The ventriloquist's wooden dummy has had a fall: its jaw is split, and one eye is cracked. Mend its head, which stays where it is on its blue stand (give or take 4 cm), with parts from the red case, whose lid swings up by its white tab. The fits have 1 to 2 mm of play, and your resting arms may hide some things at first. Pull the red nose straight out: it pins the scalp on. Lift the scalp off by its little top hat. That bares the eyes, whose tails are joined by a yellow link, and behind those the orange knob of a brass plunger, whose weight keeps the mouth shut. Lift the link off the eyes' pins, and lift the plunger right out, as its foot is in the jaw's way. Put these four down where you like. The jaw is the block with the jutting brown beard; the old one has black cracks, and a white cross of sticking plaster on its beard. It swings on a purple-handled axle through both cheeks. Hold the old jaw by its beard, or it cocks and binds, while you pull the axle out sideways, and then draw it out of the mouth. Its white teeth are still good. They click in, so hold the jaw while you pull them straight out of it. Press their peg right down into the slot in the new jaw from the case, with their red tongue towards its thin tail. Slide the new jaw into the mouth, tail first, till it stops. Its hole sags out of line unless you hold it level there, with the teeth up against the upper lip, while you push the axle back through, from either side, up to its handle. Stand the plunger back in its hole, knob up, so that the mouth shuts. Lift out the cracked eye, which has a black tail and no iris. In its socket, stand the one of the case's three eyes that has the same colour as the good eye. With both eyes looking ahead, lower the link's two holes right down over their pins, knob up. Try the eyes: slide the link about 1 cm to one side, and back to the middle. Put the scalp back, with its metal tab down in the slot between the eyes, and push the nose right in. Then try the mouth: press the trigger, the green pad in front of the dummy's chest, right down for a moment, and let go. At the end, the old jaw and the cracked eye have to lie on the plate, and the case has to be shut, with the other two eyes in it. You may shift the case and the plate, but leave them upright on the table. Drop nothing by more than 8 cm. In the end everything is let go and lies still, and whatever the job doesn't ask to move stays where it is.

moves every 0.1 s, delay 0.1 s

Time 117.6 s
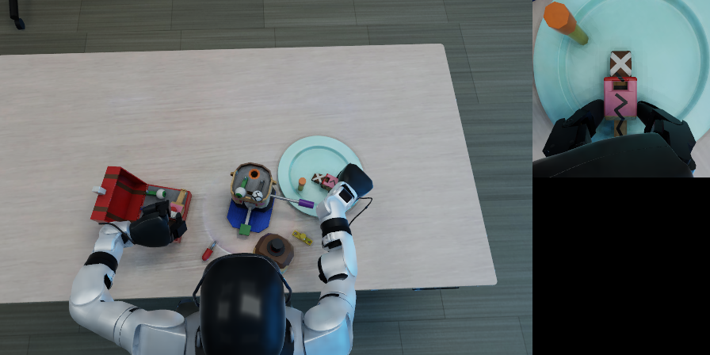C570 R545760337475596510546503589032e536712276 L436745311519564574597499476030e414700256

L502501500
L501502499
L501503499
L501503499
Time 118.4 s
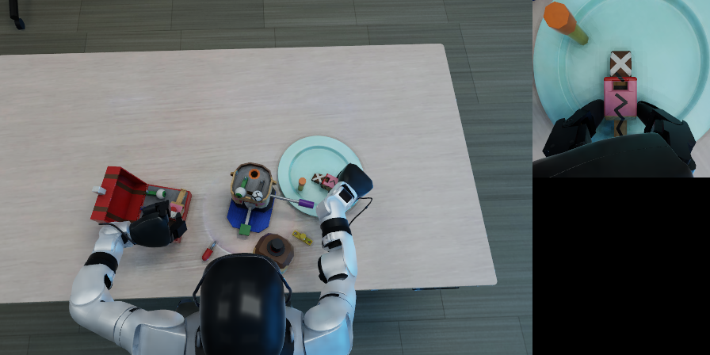C570 R545760337475596510546503589032e536712276 L437745311519564574597498477030e414700257

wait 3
L501501500499502501490
L501501501498503501490
L501503501499503501490
L500505500
L500505500
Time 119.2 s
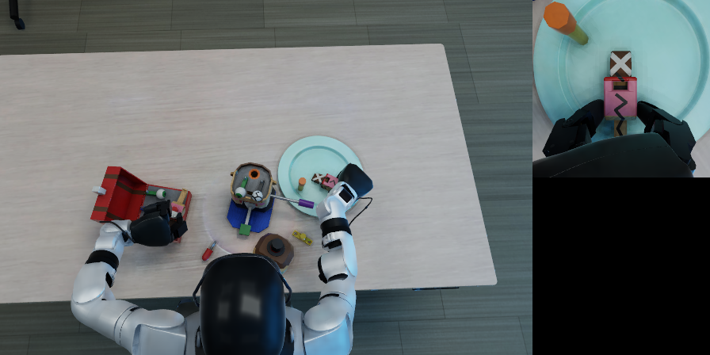C570 R545760337475596510546503589032e536712276 L437746311521565573597498474030e415701257

L499505501
L499504501
L500506500
L500500500500500500490
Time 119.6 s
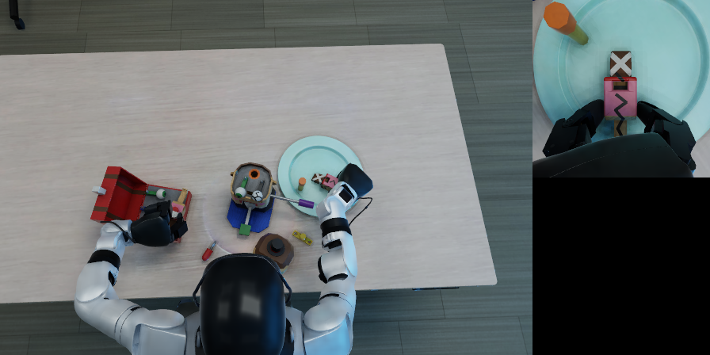C570 R545760337475596510546503589032e536712276 L437747312522564574596497473030e416701258

hold
hold
hold
L499502499
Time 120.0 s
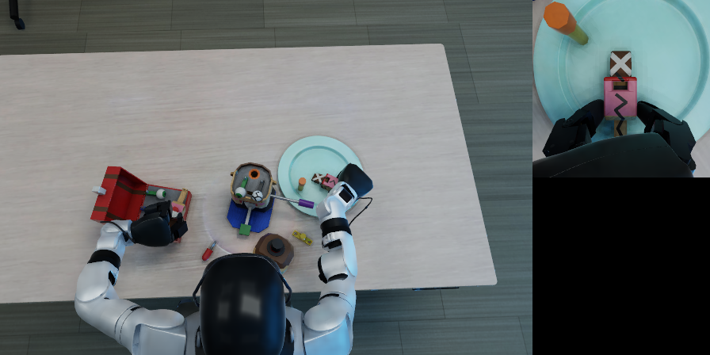C570 R545760337475596510546503589032e536712276 L437747312522564574596498473030e416702258

L499504498
L499503499
L499503499
L500503499
L500503498
L500503499
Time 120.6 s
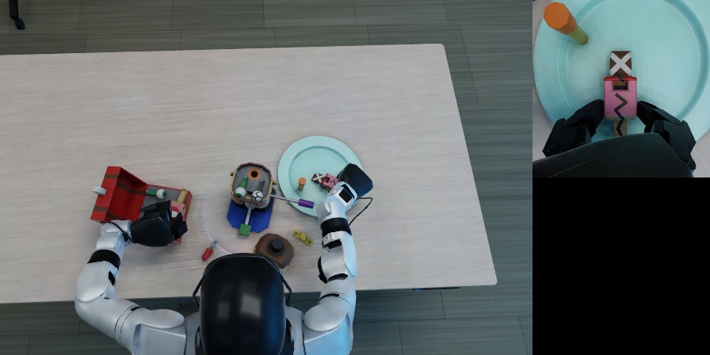C570 R545760337475596510546503589032e536712276 L437747312522564574596498473030e416702258

L501502499
L500503499
L501502498
R500500501500500500519 L500499498
R500500500500500500519 L501496499500499500490
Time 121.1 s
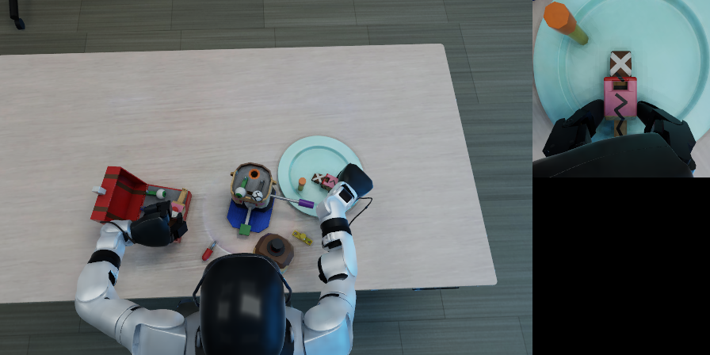C570 R545760337475596510546503589032e536712276 L437747312522564574596498473030e415701257

R501491500500500500517 L501496498500494500490
R502481500501500500511 L502496499500489499490
R504478499502499502509 L504496500500485498490
R504479498503499503507 L505496502501484498490
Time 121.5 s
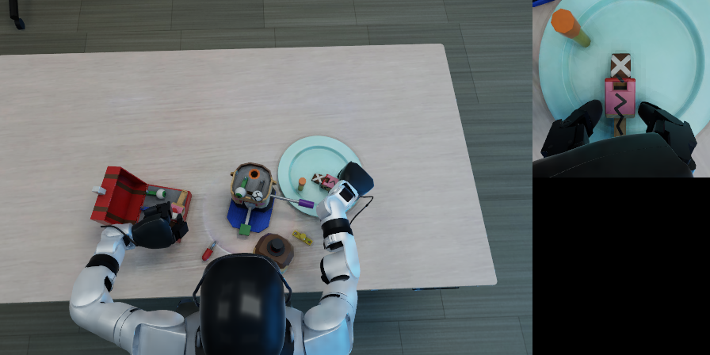C570 R545755337474596511546502589041e538713275 L437747311513565575599499484030e414700255

R502480498506497508506 L504498502501489498490
R500480498508495512506 L503501502501494498490
R498479498511494516506 L502501502501498498514
R494478497513493517506 L502501501501499499514
